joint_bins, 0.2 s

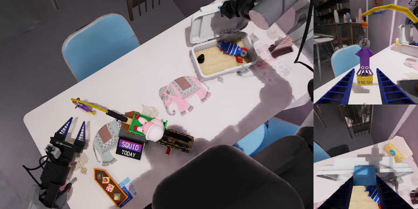R joints -24 -75 1 -94 -60 72 -60, 478 -504 261, 58 -17 -79, -29 -96 -1, 48. L joints -30 45 -54 -48 16 -62 55, 461 172 136, 61 -79 7, -79 -61 2, 48. Camera 174 7 1014, 20 -13 -97, -55 -83 0

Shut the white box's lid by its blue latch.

182 122 92 83 131 124 149 112 128 128 128 128 128 128 128 122
